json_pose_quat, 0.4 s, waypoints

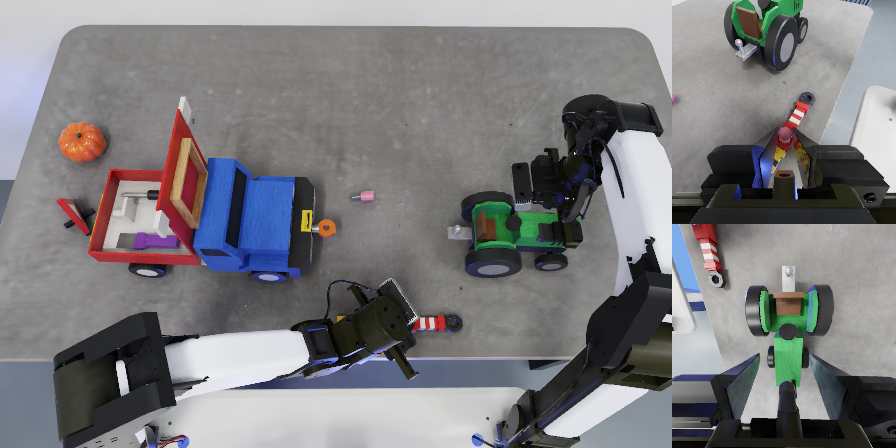R 326 -346 133, -4 3 -100, 100 -8 -5, 68. L 182 -127 49, 35 -60 -72, -87 -50 0, 20. Camera 9 -5 835, 41 -1 -91, -1 -100 1
{"right": {"position": [0.326, -0.346, 0.133], "rotation": [0.024, -0.736, -0.676, 0.007], "gripper": 0.068}, "left": {"position": [0.182, -0.127, 0.049], "rotation": [0.187, 0.803, -0.464, 0.325], "gripper": 0.020}}

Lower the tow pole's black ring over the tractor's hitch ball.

{"right": {"position": [0.317, -0.342, 0.139], "rotation": [0.034, -0.841, -0.539, 0.017]}, "left": {"position": [0.182, -0.128, 0.049], "rotation": [0.187, 0.803, -0.463, 0.326], "gripper": 0.033}}
